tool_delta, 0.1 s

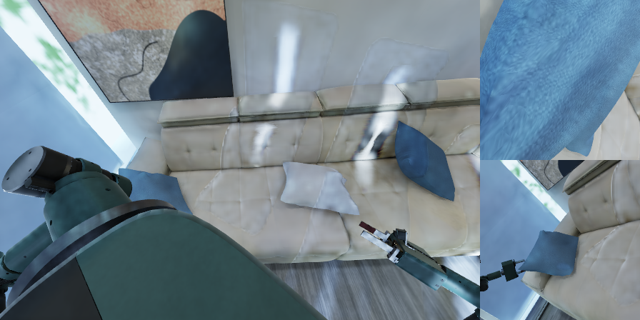R 348 535 174, -74 4 67, 52 68 52, 85. L -679 801 311, 13 56 82, 54 -73 41, 85. Base. Head 40 49. Camera 1015, -5 74 67, 100 7 0

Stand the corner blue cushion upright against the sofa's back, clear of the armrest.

R500500500500500500501 L501500506500500500501 B500500496 E500500
